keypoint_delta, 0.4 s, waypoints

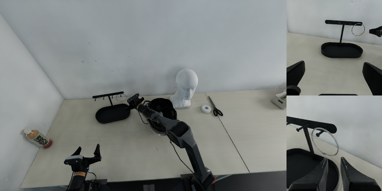R -117 711 612, -61 31 73, 77 0 64, 21. L -318 694 250, -8 22 97, 99 -9 10, 98. Camera 885, -1 73 68, 100 2 0

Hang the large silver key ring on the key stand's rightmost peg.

R513463466495498497501498503 L500500500
